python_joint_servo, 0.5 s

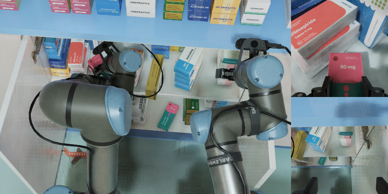R joints -74 -53 -111 -78 83 15, 372 -292 791, 50 0 -87, -1 -100 0, 87. L joints -93 -115 -119 -12 119 -46, 597 186 433, 42 47 -78, 74 -67 0, 50. Camera -280 -70 1839, 47 4 -88, 9 -100 0
right.servo_j([-1.285, -0.933, -1.939, -1.356, 1.447, 0.258])
right.gripper.move(0.087)
left.servo_j([-1.632, -2.001, -2.080, -0.203, 2.081, -0.795])
left.gripper.move(0.050)

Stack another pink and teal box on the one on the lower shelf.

left.servo_j([-1.597, -1.921, -2.196, -0.081, 1.994, -0.604])
left.gripper.move(0.009)
